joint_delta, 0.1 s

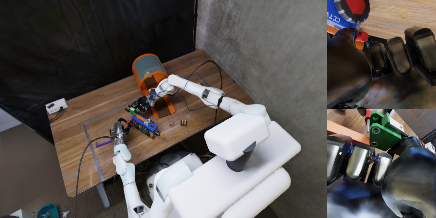R joints -1 -12 -50 -52 90 -60 -15, 613 154 159, 26 97 0, -1 1 100, 20, tips 36 -142 242, 38 -171 241, 32 -137 143, 51 -142 133, 63 -143 118. L joints 76 33 -1 -113 21 4 -8, 538 220 128, 38 -67 -64, 89 46 4, 14, tips -38 153 232, -39 176 232, -17 148 143, 1 156 132, 19 160 122. Camera -127 333 1249, 48 -28 -83, -50 -86 0

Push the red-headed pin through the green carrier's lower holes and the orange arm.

R508504491514492499514480i500500500m500500500 L500500500500500500500486i500500500l500500500
